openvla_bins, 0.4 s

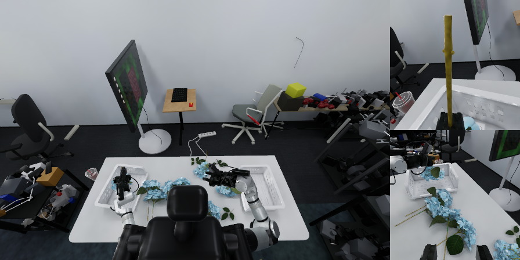R 73 303 1018, -84 1 54, 40 -66 64, 39. L -578 348 1230, -43 -48 76, 88 -5 46, 1. Camera 1366, -1 -70 -71

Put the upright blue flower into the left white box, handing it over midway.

128 128 128 128 128 128 116 128 153 153 128 128 128 0
